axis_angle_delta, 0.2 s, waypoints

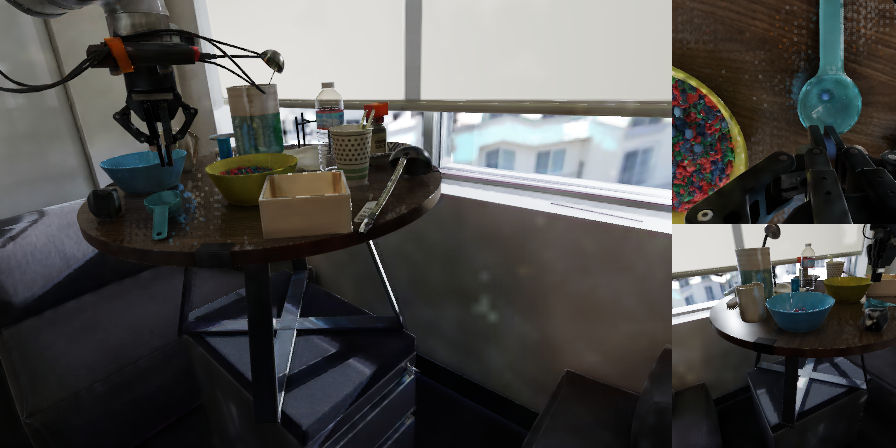R 442 0 100, -2 0 -100, -79 61 2, 8. Camera 74 -625 235, 74 55 -38, 58 -82 -6

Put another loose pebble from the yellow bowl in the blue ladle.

position: -2.3 0.8 -1.4; rotation: -0.15 -0.61 -0.77 1.8; gripper: 0.0
